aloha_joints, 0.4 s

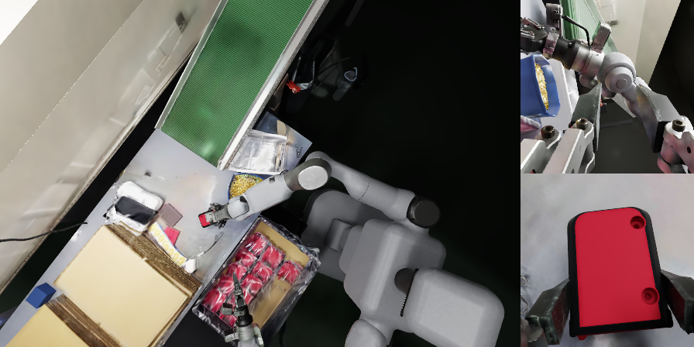R joints -151 -86 84 57 117 -23 7, 678 123 39, 42 39 -82, 67 -74 -1, 72. L joints 16 -6 48 -93 -135 28 52, 472 269 262, 55 -83 7, -18 -3 98, 30. Camera 499 -93 1322, 3 -6 -100, -93 -37 0
[0.278, -0.113, 0.843, -1.616, -2.351, 0.493, 0.909, 0.34, -2.629, -1.495, 1.462, 1.000, 2.041, -0.409, 0.114, 0.81]

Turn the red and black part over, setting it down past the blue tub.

[0.279, -0.109, 0.845, -1.617, -2.351, 0.495, 0.909, 0.34, -2.632, -1.497, 1.461, 0.996, 2.039, -0.409, 0.112, 0.42]
